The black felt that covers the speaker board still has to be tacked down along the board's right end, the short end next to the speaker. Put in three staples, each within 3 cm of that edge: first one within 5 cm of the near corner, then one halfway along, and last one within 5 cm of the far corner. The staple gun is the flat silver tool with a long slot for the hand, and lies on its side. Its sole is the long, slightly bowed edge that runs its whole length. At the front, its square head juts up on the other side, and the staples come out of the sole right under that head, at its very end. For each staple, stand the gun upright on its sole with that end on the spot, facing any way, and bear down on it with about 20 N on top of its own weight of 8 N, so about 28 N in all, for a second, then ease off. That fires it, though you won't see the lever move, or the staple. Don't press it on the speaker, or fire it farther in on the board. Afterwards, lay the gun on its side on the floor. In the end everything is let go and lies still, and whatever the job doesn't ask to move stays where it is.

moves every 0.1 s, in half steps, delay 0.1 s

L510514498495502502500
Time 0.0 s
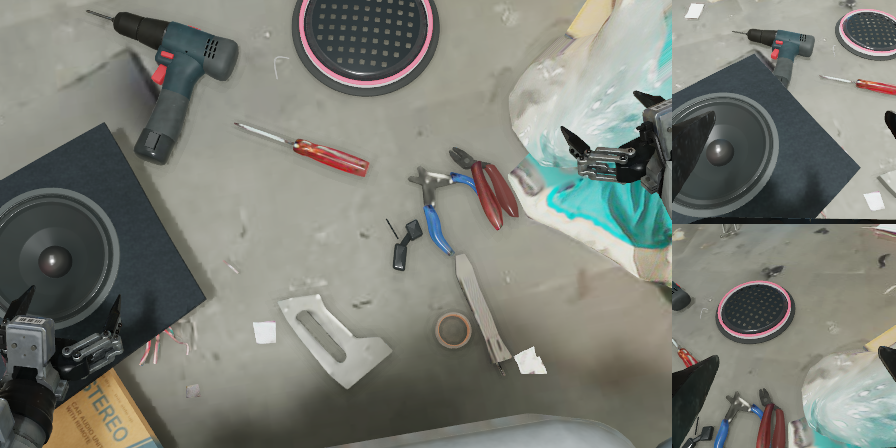C579 R580746336465557574591502542102e641699198 L426746281511557581599495490102e452700136

L517530496491506505500
L536542494486510507500e456476496
L546552490483512510500e444470497
L556552487481514509500
L560546487482514507500
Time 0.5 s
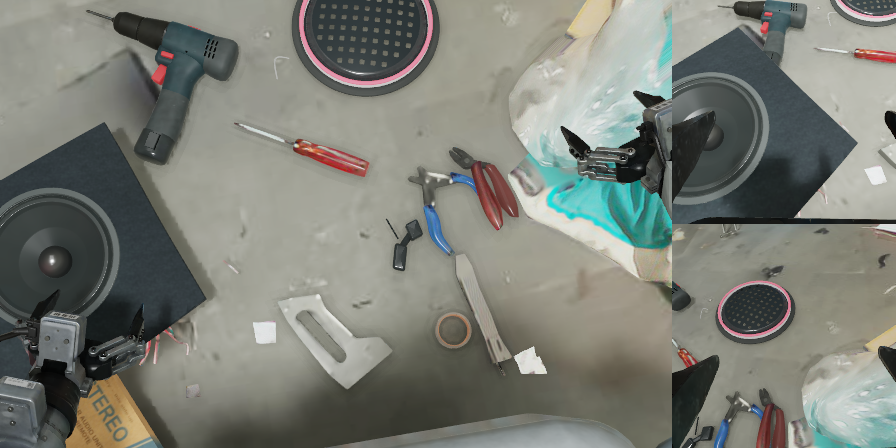C579 R580746336465557574591502542102e641699198 L432756279512567573599500484102e444696136

L561540490483514508500
L566540490483514508500
L549526493489510506500e451492518
L551524494489510506500e415476528
L556536487483512510500
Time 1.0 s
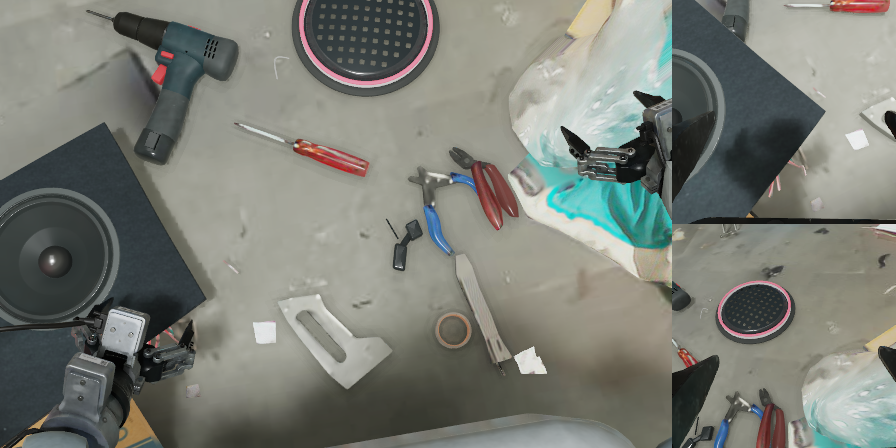C579 R580746336465557574591502542102e641699198 L445766276513577562596505474102e431695141

L570540485481516509500
L552532481486514507500
L551530483486512507477
L557536486483512508477e395486659
L563538486482518512483e415504674
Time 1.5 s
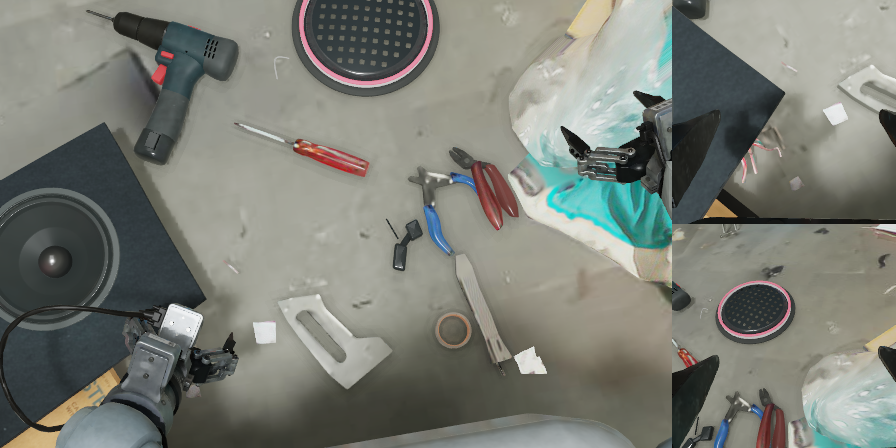C579 R580746336465557574591502542102e641699198 L458775273512586549594506465090e398685166

L545528491488512508495
L544528493488512508487
L552536490484514511487
L559542489482516512490e497538671
L546532494487514510500e505530633
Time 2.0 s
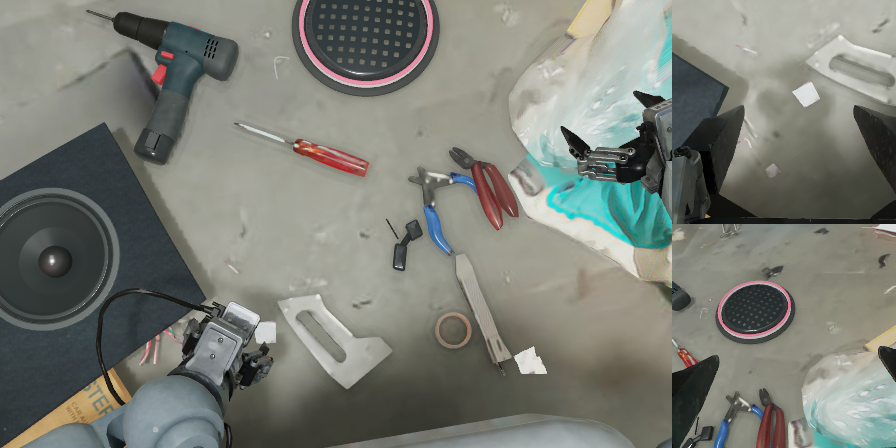C579 R580746336465557574591502542102e641699198 L471783269510593535589507456068e388690200

L544534495488514512500e520532629
L549540493485514513500
L557542494484514511500
L538530499488510508500e536520592
L535532500490510509500e540518588
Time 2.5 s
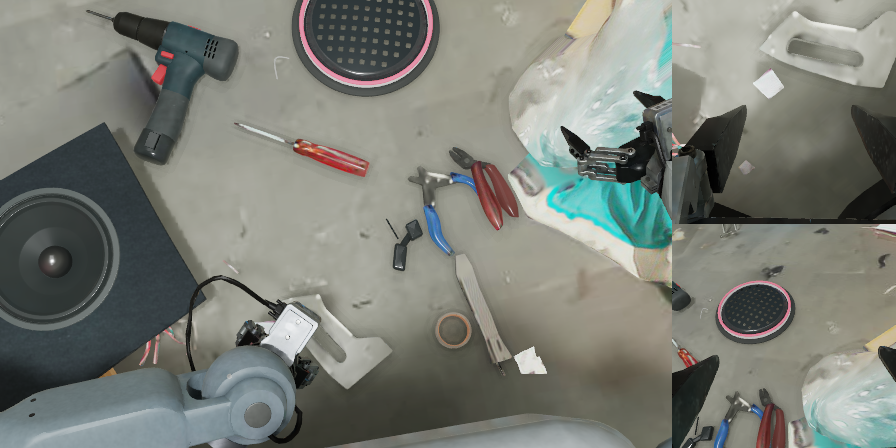C579 R580746336465557574591502542102e641699198 L484792265505598521583507445067e395700230

L541540496486512511500
L552546492483512510500
L533534499490508509500
L530536500490508509500e556506572
L539548491484512511500e571502586
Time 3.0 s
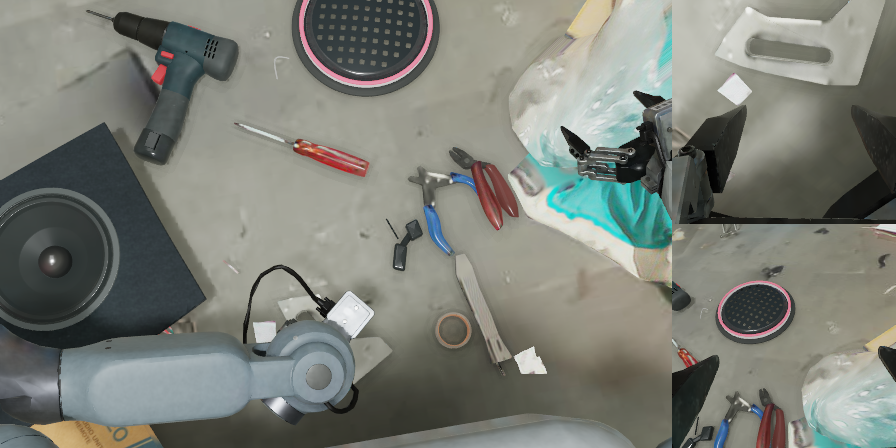C579 R580746336465557574591502542102e641699198 L495801263500600508578505437067e408706250

L545552498484514511500
L526538500490508509500
L517538501492506509500e556492555
L517544496490508509500e564484563
L515542505490508507500
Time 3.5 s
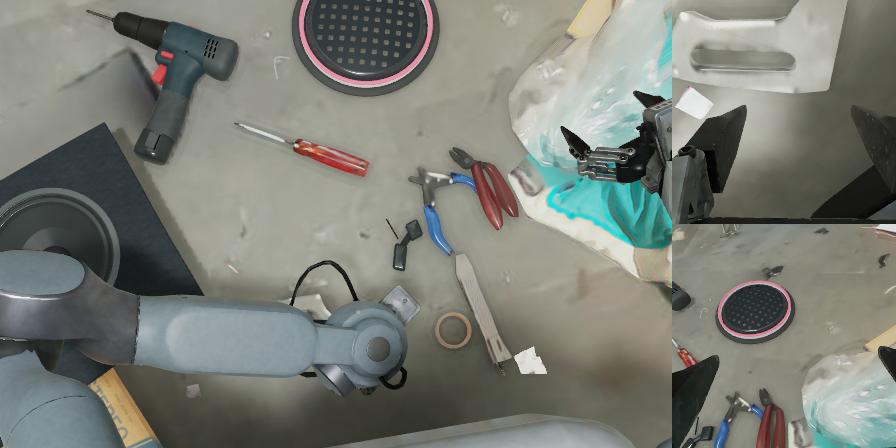C579 R580746336465557574591502542102e641699198 L504812260493600495571502430067e425706267

L507534505492506508500
L508528501493504506500e548484539
L508520501496504505500e542478538
L501516507
L501514503498502504500
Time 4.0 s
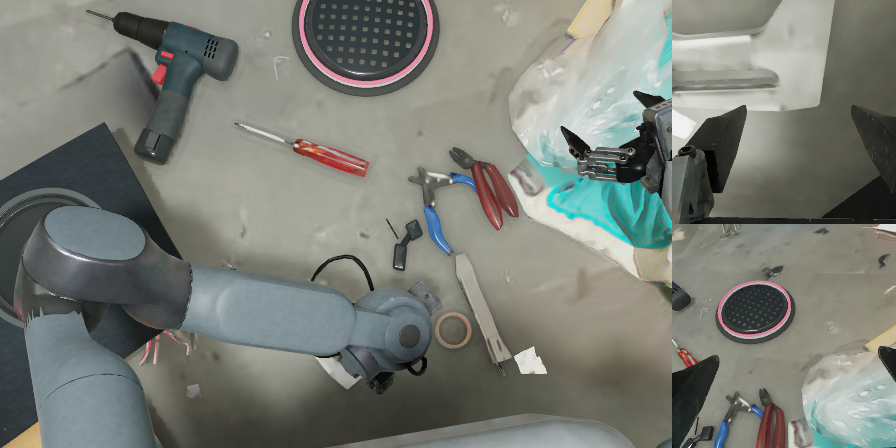C579 R580746336465557574591502542102e641699198 L507818259488599489568500427067e437703277

L502514501497502503500e534478528
L503514499495502502500e539470535
L497514507
L498514505498502504500
L502510501e527486518
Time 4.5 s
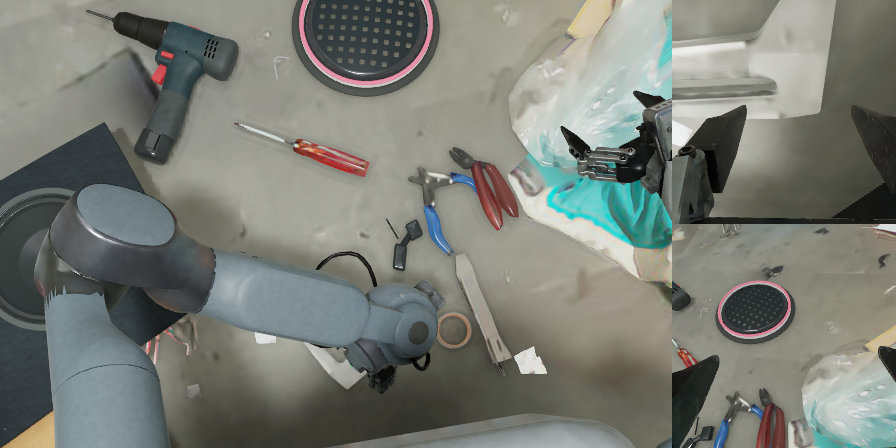C579 R580746336465557574591502542102e641699198 L507822259486598486567499426067e443699282

L502504501e521484516
L497502507
hold
hold
hold
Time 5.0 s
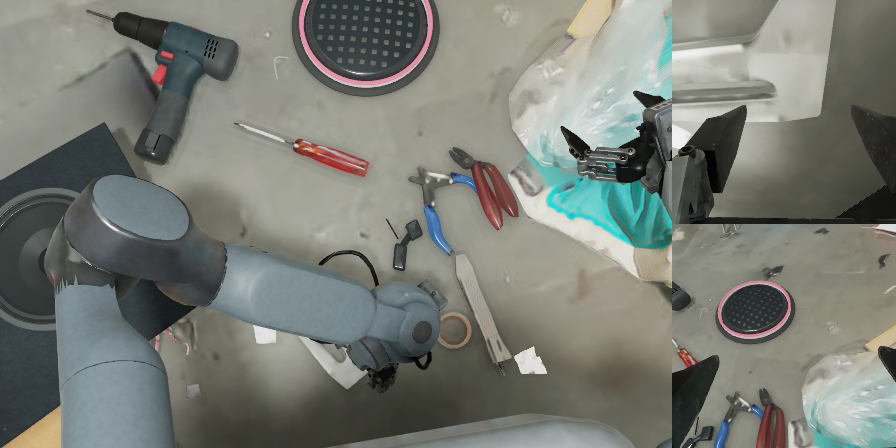C579 R580746336465557574591502542102e641699198 L508823259485598486566499425067e446698283

hold
L501510498
L499520497
L498530495
L495530496e517504501
L495528496e518500504
L495518502
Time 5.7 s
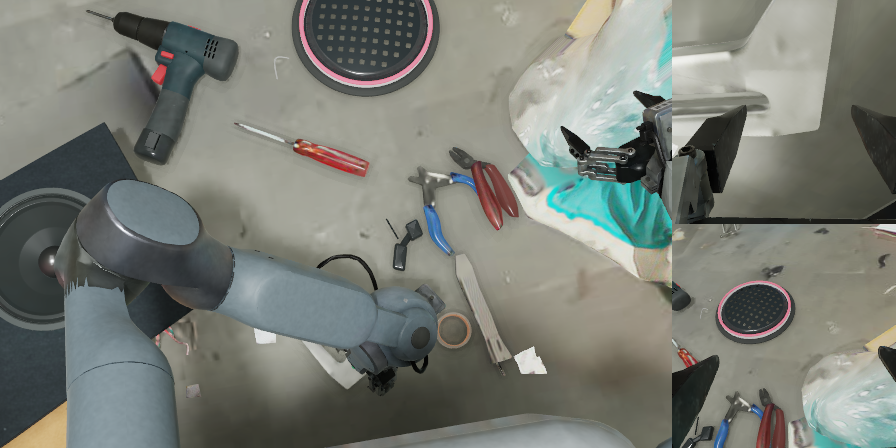C579 R580746336465557574591502542102e641699198 L508828258486598485566499425067e448700283

L495514502
L499514497
L499514497
L499514497
L499512497
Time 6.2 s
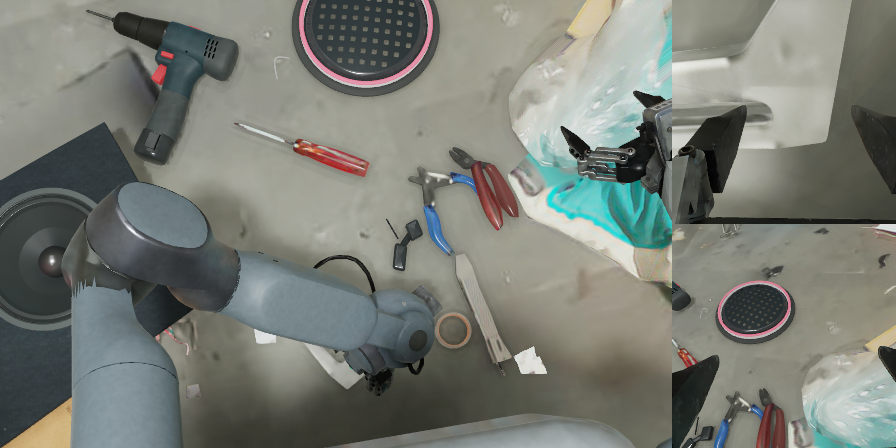C579 R580746336465557574591502542102e641699198 L507832258485598486566499425067e450701282

L497510497e509498504
L499510497e511496505
L497504501500502500460
L498502504500502500460
L498500504500500500460
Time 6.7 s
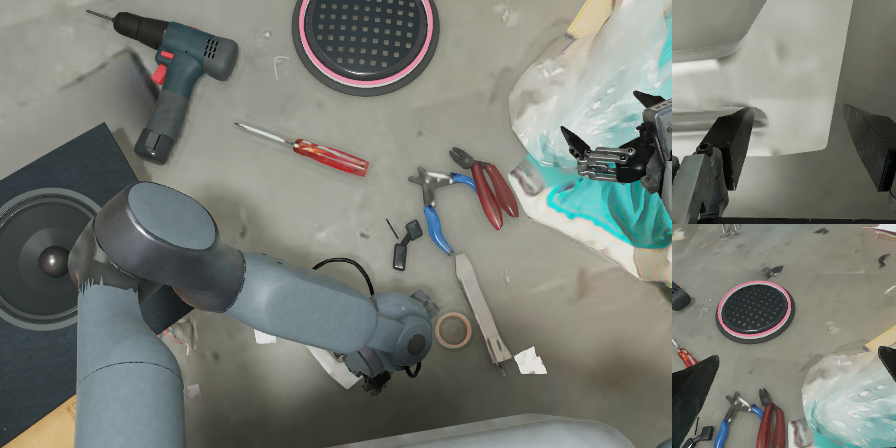C579 R580746336465557574591502542102e641699198 L506834257485598486566499425048e451701283

L501500503500500500460
L502500501500500500460
L502500501500500500460
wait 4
L501488503
L501476503
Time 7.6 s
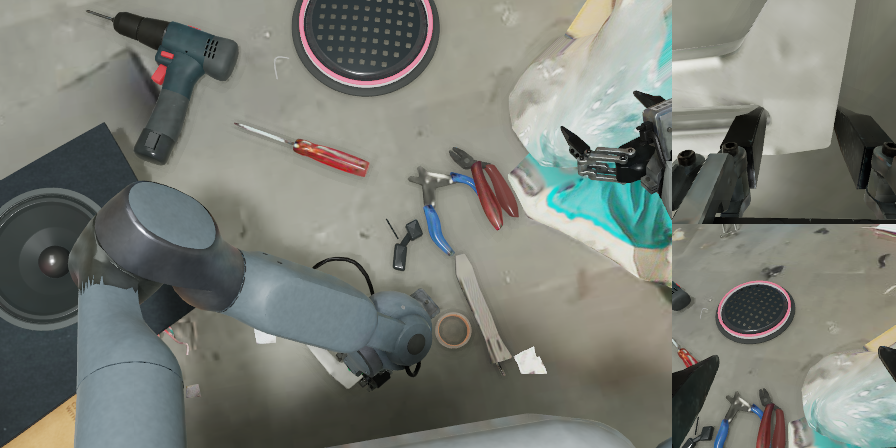C579 R580746336465557574591502542102e641699198 L506834257485598485566499425040e450700283

L498448504506500496490
L497428507510500491490
L492418508518500484490
L489416510525500478490
L477420507526500475490
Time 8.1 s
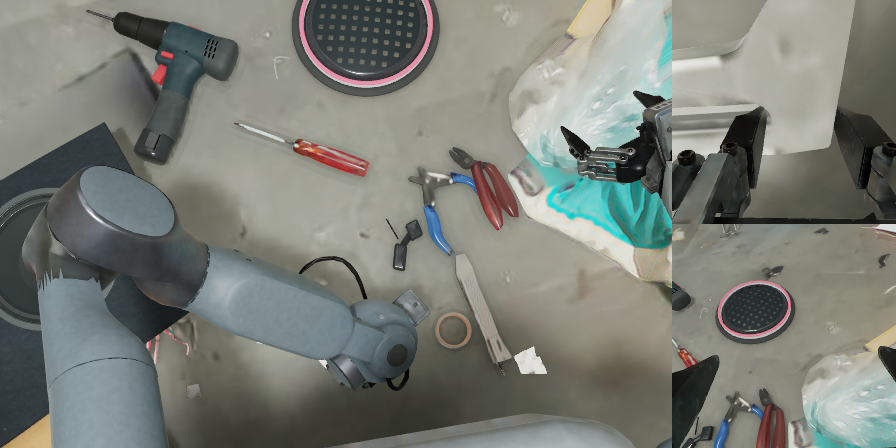C579 R580746336465557574591502542102e641699198 L504820260493600497567502426040e440693284

L473426506526500475490e392464463
L466432507528498475490e390466452
L465436511529498473490
L459440513526498475490
L453442517526496475490
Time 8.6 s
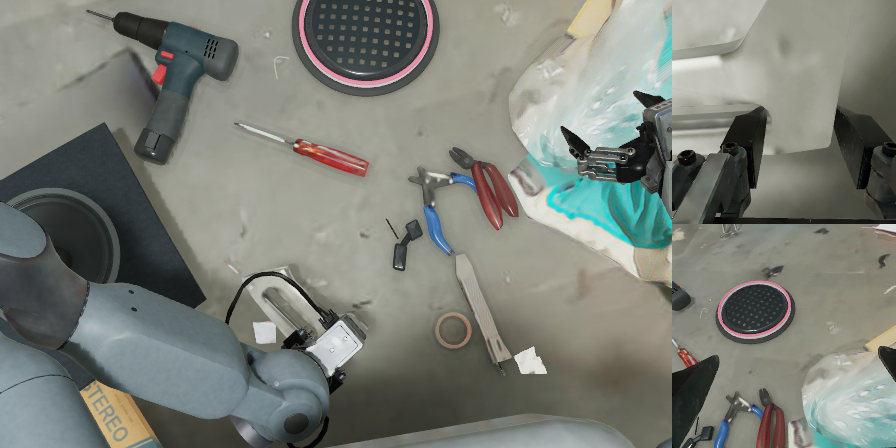C579 R580746336465557574591502542102e641699198 L496804266515596524569507428040e414682273

L452446520528496475490
L447450521528496475490
L446456522528496475490e419460401
L443458525530496476490e427464393
L462476516516496488490
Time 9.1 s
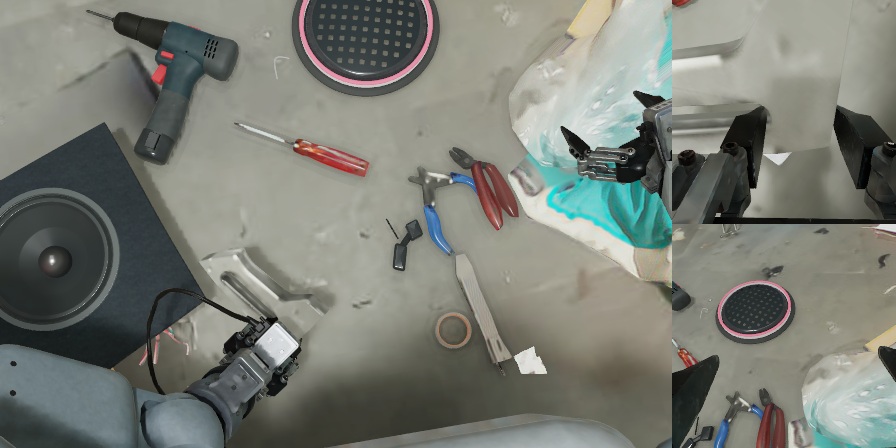C579 R580746336465557574591502542102e641699198 L484792272536580548572509432040e393671254

L458480521518496488490
L459464534529498478490
L458482525519496487490
L454488521518496488490e479492447
L456468531528498477490e479498434
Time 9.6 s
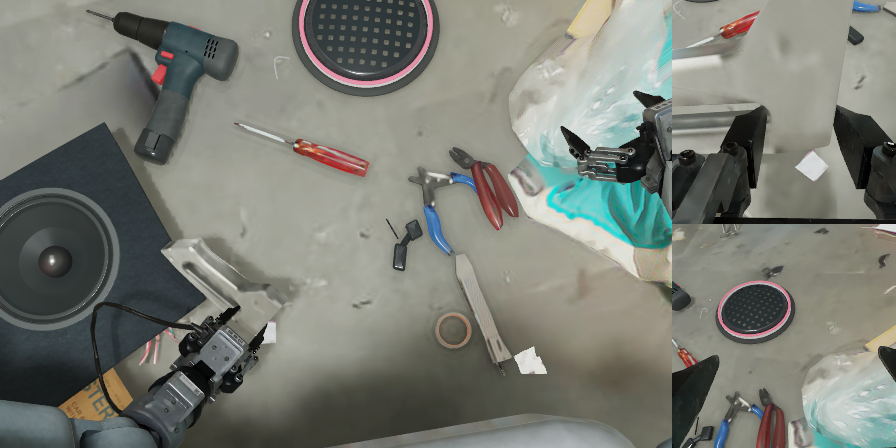C579 R580746336465557574591502542102e641699198 L474787276545565562575510435040e385667239

L456482525519496487490
L451490527518496488490
L452474534528498477490
L457486527521498487490e494516464
L448498523520496489490e494528449
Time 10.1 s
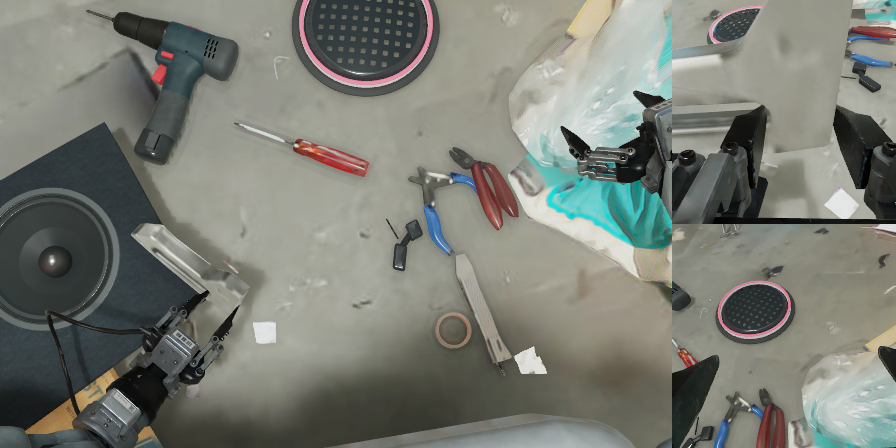C579 R580746336465557574591502542102e641699198 L463783282552544573578510438040e383669228

L454486526525498478490
L452494525519496487490
L444494519518496488490e513550311
L427494522519496491490e546574267
L409498519518496493490e568584255
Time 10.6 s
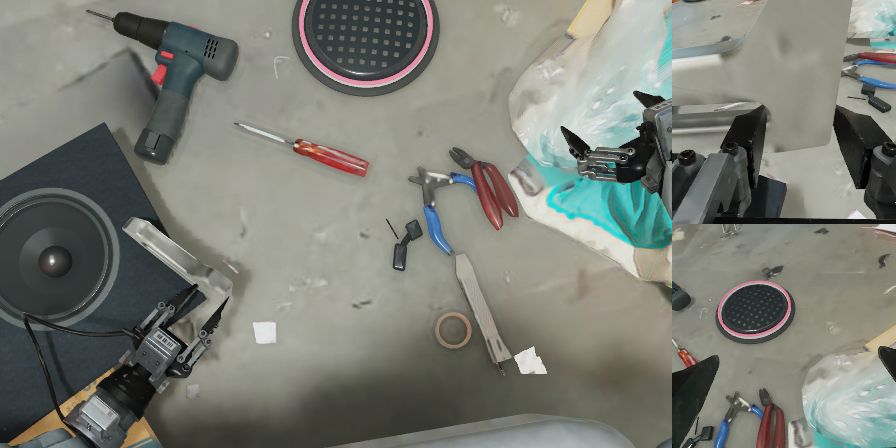C579 R580746336465557574591502542102e641699198 L462783285557530577579507439040e383679210

L387502514518492495490e582584259
L365504508516488498490e591578269
L352506498511486505490e584558294
L346510487507484510490e574534323
L358510481504484511490e560518358
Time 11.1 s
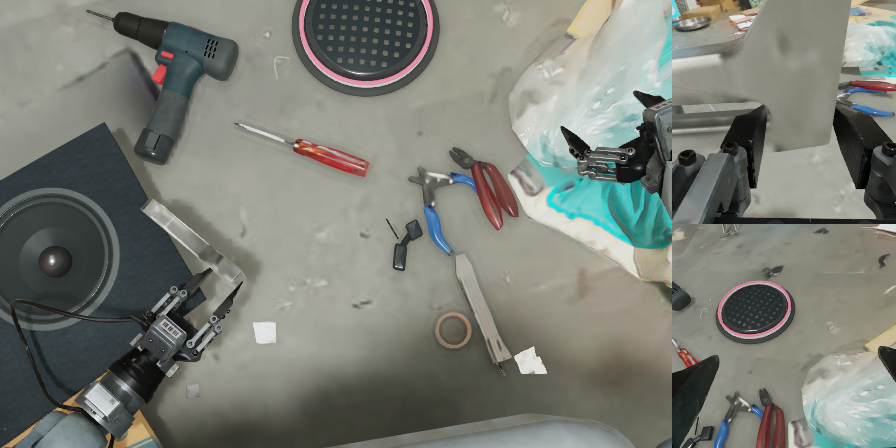C579 R580746336465557574591502542102e641699198 L464782289562519576577505436040e390692190

L383510483502486510490e548512401
L426504494502490505490e532510446
L470492509504496500490
L488490512505498498490
L487492514507500499490e522522485
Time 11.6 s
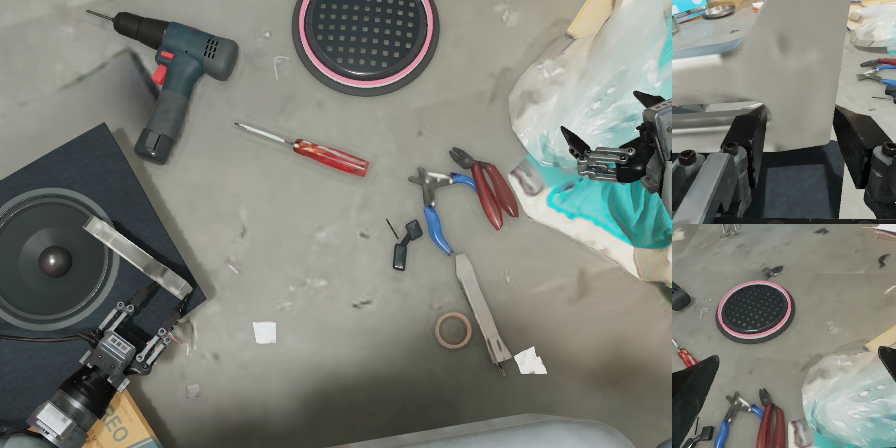C579 R580746336465557574591502542102e641699198 L446787286556522580581508441040e399696172

L490490513507500499490e528526482
L487486514
L491486511
L498486510
L500486511
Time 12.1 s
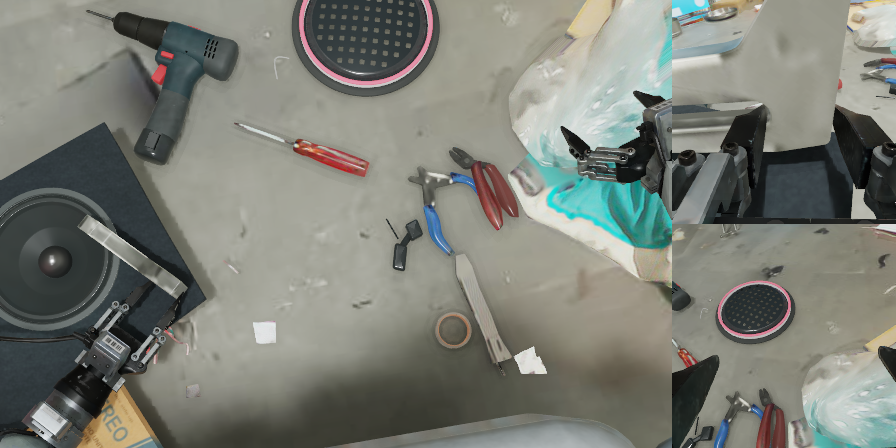C579 R580746336465557574591502542102e641699198 L445787286556521580581509442040e403700170

L500486511
L500484511
L500484511
L500484511
L499492513
L500498515506500501490
L500514511505500502490e538540488
L500524504e547544483
L493516506
L488512501501498503490
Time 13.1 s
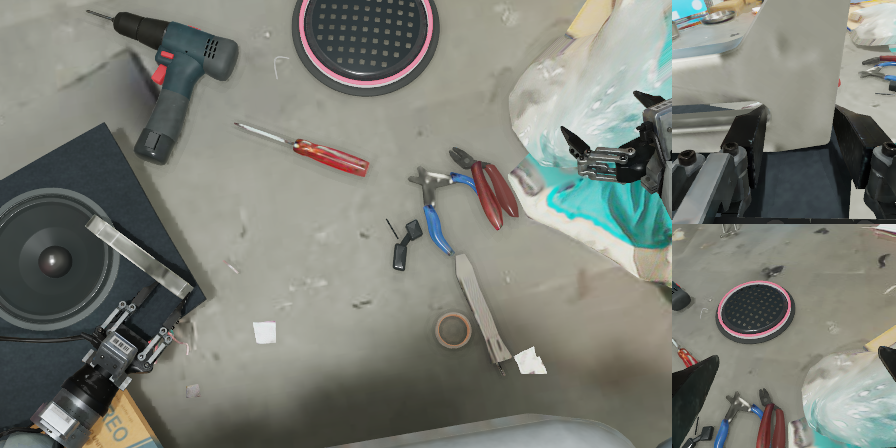C579 R580746336465557574591502542102e641699198 L446790287556519580580510441040e409706168

L492518494
L493524490497498503490e532520481
L492526488494498504490e538522477
L491530485493496501490
L493534482490498502490
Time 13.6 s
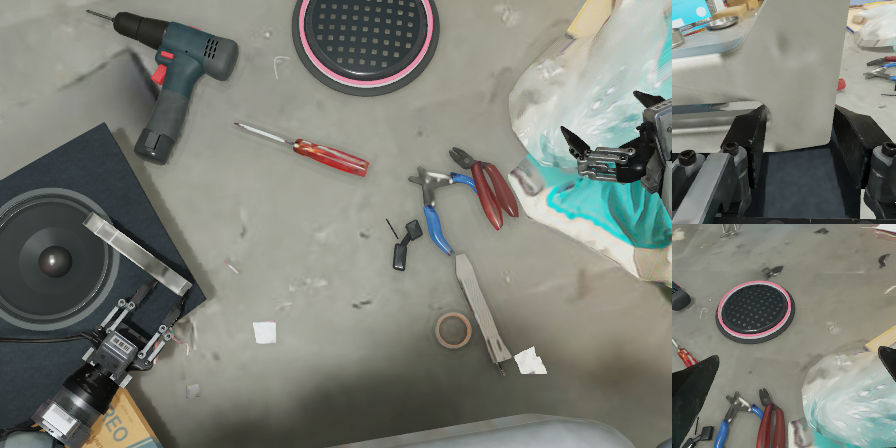C579 R580746336465557574591502542102e641699198 L446791288556517581580513442040e414710166

L492538479490498502490
L493540477490500502490e530516487
L493540477490500502490e530516487
L492540479488498503490
L493540477488498503490
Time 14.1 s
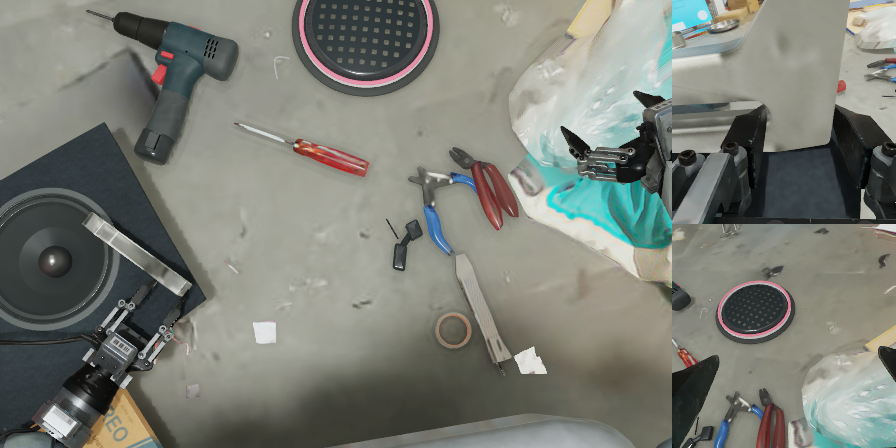C579 R580746336465557574591502542102e641699198 L446791288556516581580513442040e418713165

L493540477488498503490
L493540477488498501490
L493540477488498501490
L493540477488498501490
L493540477488500503490
L493540477488500503490
L493540477488500501490
L493540477488500501490
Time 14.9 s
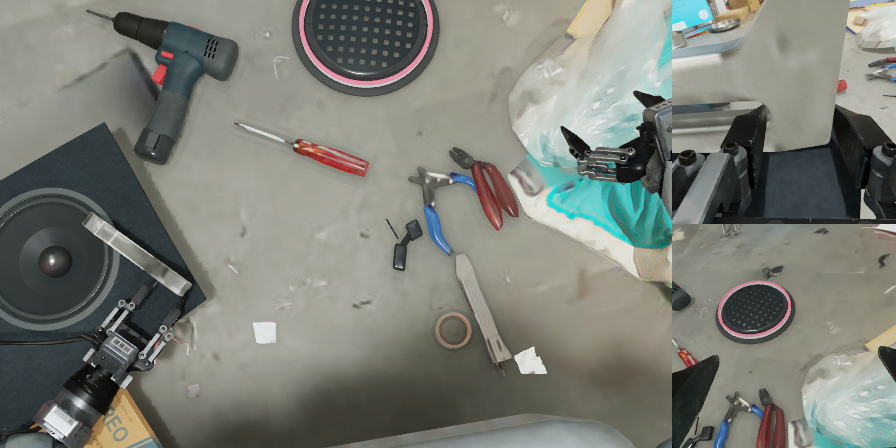C579 R580746336465557574591502542102e641699198 L446791288556516581581513442040e419713164

L493540477488500503490
L493540477488498503490
L494540478488498503490
L493540477488498501490
L493540477488500501490
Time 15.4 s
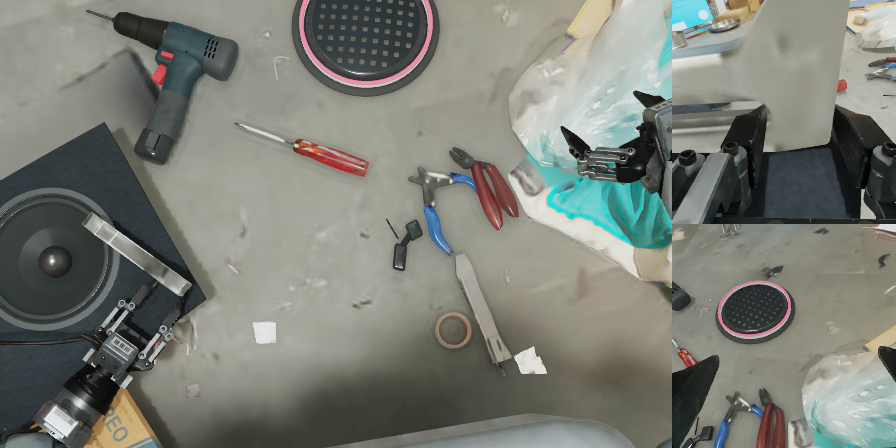C579 R580746336465557574591502542102e641699198 L446791288556516581581514442040e419713164

L493540477488500501490
L493540477488500503490
L494540478488498503490
L494540478488498503490
L493540477487500501490
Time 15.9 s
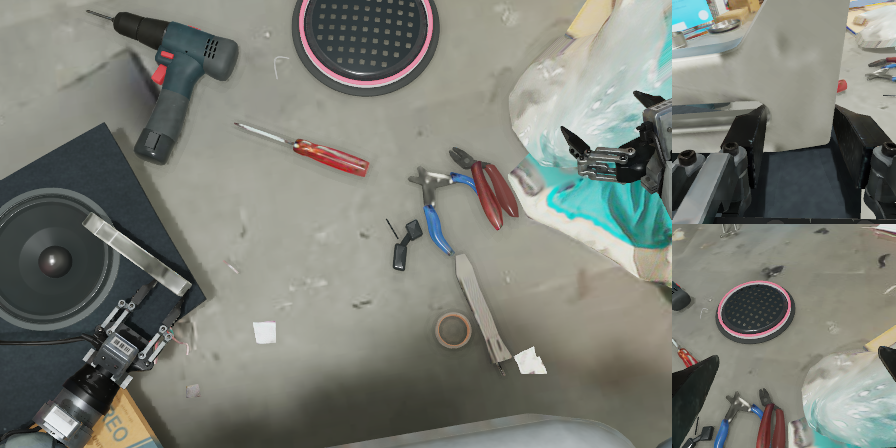C579 R580746336465557574591502542102e641699198 L446791288556516582581514442040e419713165

L493540477487500501490
L494540478488500503490
L494540478488500503490
L494540478488500503490
L493532482488500501490
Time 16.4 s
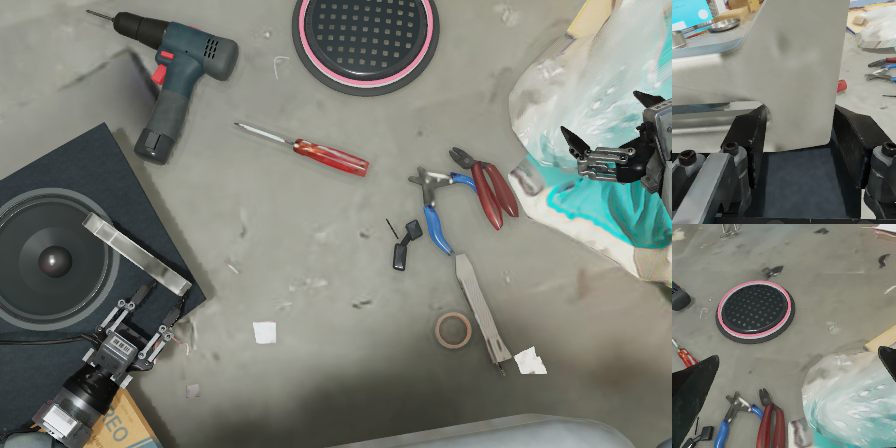C579 R580746336465557574591502542102e641699198 L446791288556516581581513442040e419713164

L493526486490500502490
L493508495493498501490e516504488
L491490505496498500490e522506485
L483474523
L475458542502496501490
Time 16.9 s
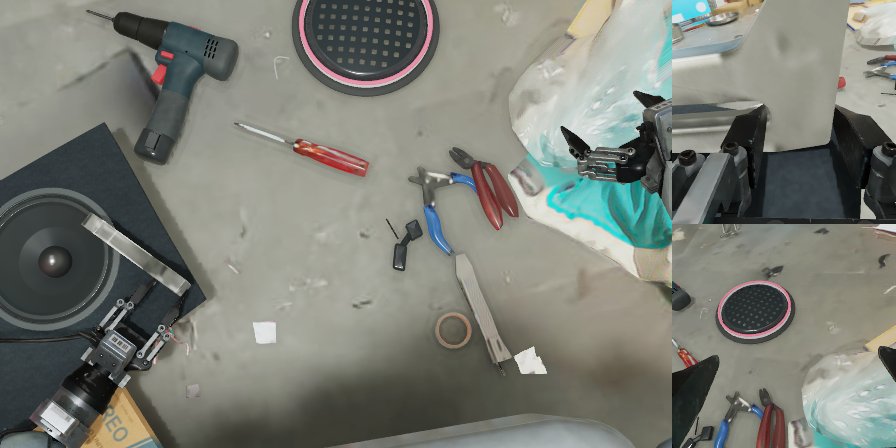C579 R580746336465557574591502542102e641699198 L445790288555520581581511442040e421714163

L468456562504496500490
L465462574506496501490e509530530
L465472570504496500490e516536533
L461484568504494500490
L458492571504494502490
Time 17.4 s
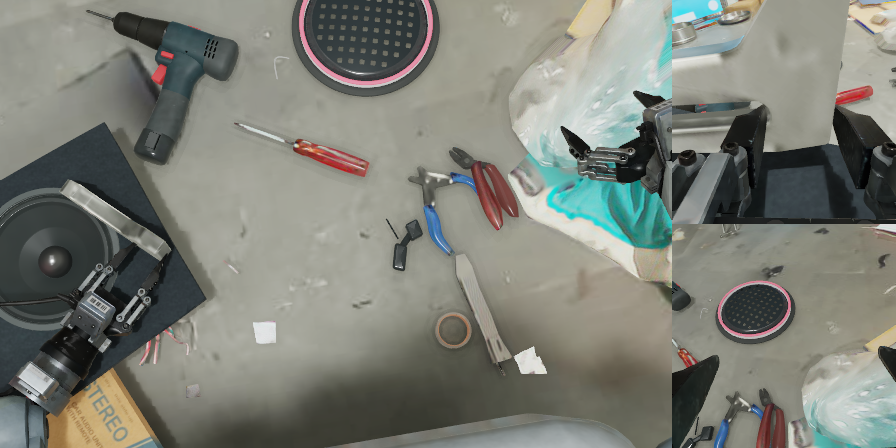C579 R580746336465557574591502542102e641699198 L438786301553520582582511444040e421718168

L462496573504494500490
L469510561e512536553
L474518550503496499490e518536549
L478512534
L485510515500498500490
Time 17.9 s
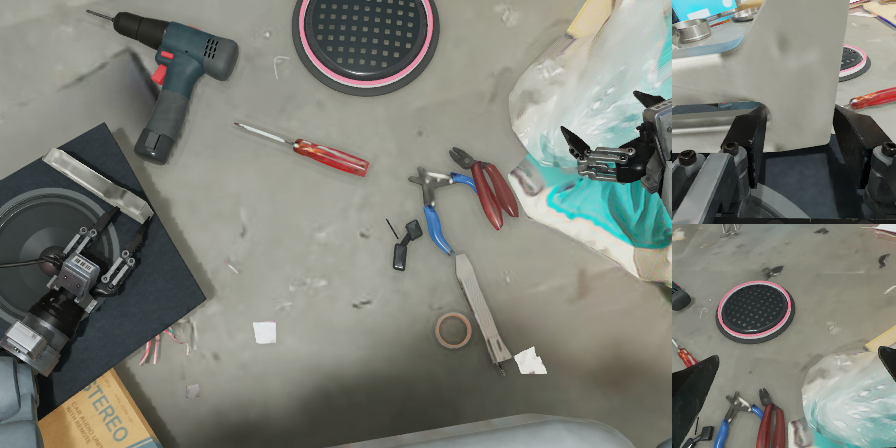C579 R580746336465557574591502542102e641699198 L431790314550520584584511447040e422725180

L495516502
L499516497e517512505
L501522494497498501490e520512500
L500526489495498502490
L500530485493500501490
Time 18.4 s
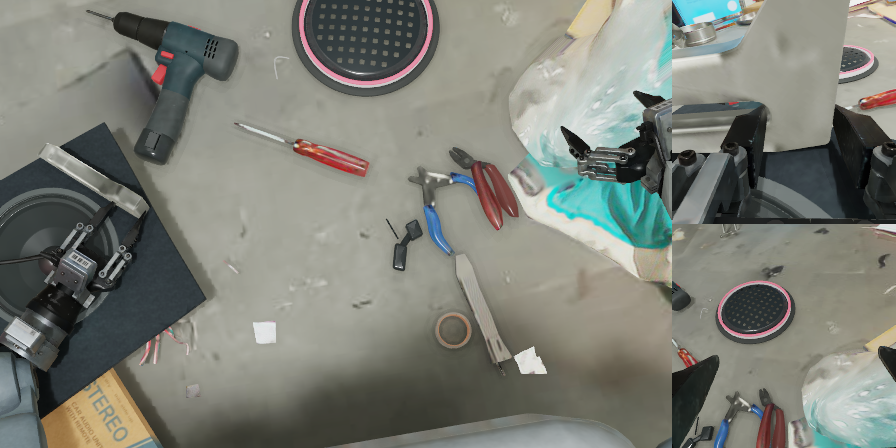C579 R580746336465557574591502542102e641699198 L429790315550518585584513448040e425727182

L502534481491500500490
L501538478491500500490
L502542477491500500490e517508496
L500546474488500501490e519510495
L500546474488500501490
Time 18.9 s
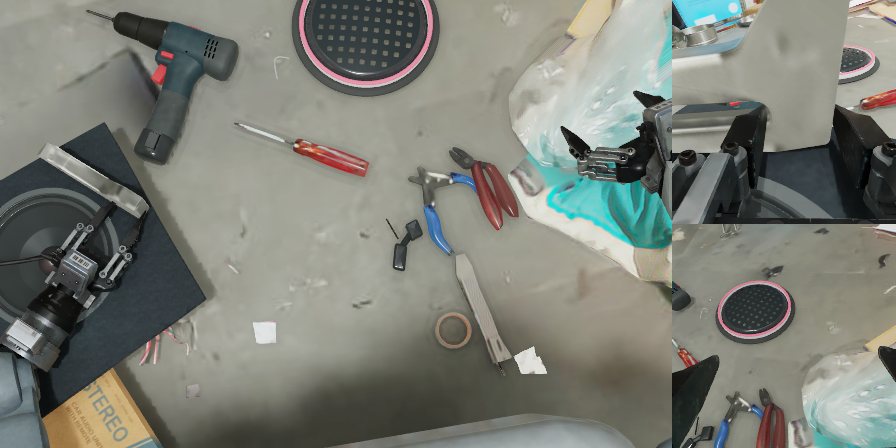C579 R580746336465557574591502542102e641699198 L429791315550517585584514448040e426728182

L500546474487500501490
L500546474487500501490
L500546474487500501490
L500546474487500501490
L500546474487500501490
L502546475487500499490
L502546475487500499490
L500546474487500501490
L500546474487500501490
L502546475487500501490
L502546475487500501490
L500546474487500501490
L500546474487500499490
L500546474487500499490
L500546474487500501490
L502546475487500501490
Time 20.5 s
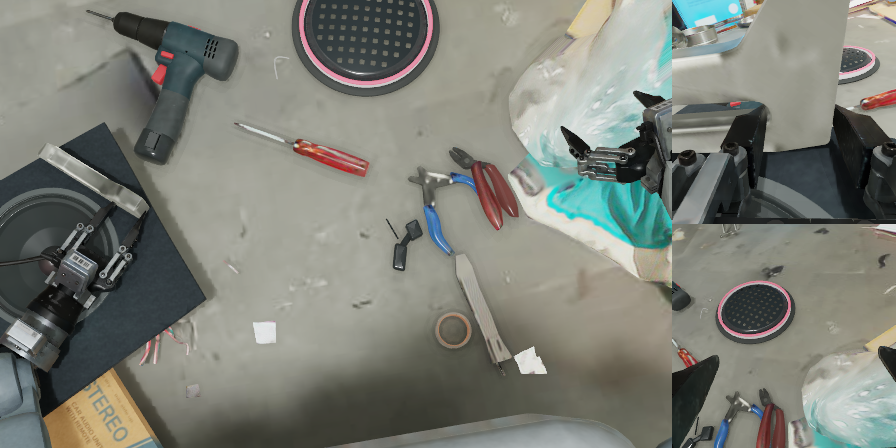C579 R580746336465557574591502542102e641699198 L429791315550517585584514448040e427729183

L501538478489500500490
L501530483489500500490
L499512493492500499490
L498494504495500498490
L489476521
L481460538500500500490e497504516
L468458558e496510540
